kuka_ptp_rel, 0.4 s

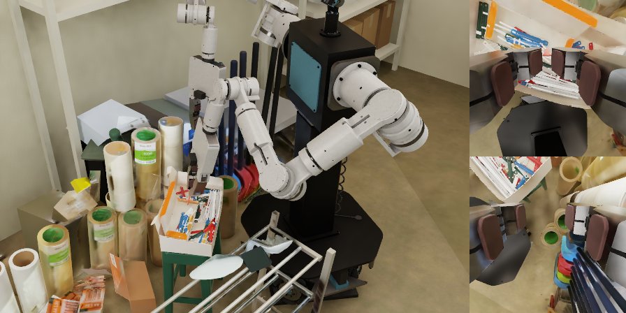R joints 26 60 -14 -105 106 78 45, 373 -249 655, 12 7 -99, 43 -90 -1, 70. L joints -139 -100 159 -97 -37 105 -80, 492 4 572, 19 -18 -97, -12 -98 16, 22. Camera 862 1478 1755, -28 -78 -56, -94 34 0

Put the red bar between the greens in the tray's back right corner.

R: GRIP(69.7)
L: PTP_REL {A1 2.33, A2 -3.36, A3 5.59, A4 0.03, A5 5.70, A6 -3.04, A7 21.50}
L: GRIP(21.1)
